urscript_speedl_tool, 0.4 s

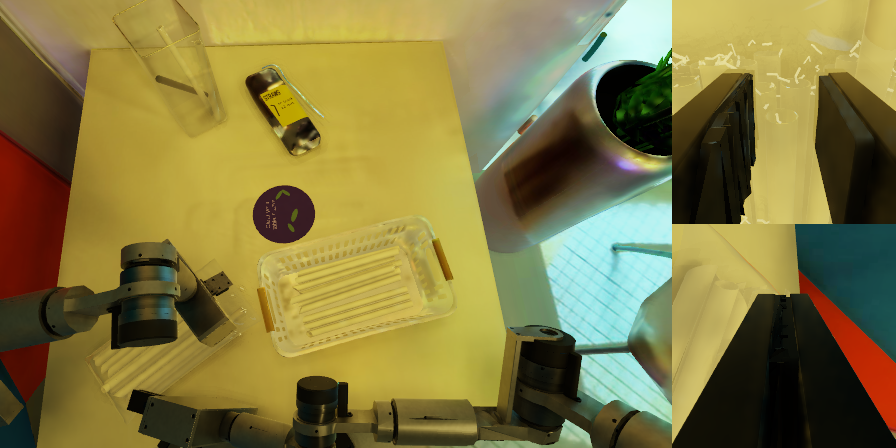R -264 685 -53, -90 41 16, -40 -91 7, 0. L -182 700 85, -5 100 -5, 65 -1 -76, 21. Camera 750, 4 94 32, 100 -5 0

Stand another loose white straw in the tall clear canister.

speedl(in_tool([0.000, 0.000, 0.000, 0.00, 0.00, 0.00]), a=5) # right
rq_move(255) # right
speedl(in_tool([0.002, 0.000, 0.007, 0.00, 0.00, 0.00]), a=5) # left
rq_move(179) # left
